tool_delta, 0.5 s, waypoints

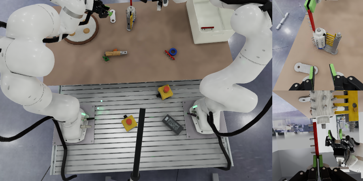R -26 880 848, -97 25 5, -6 -2 -100, 7. L -169 930 775, 65 70 29, 42 0 -91, 40. Camera 1083, -1 96 29, 100 1 0

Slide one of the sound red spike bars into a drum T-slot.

R505500500505500500493 L500500500500500500501
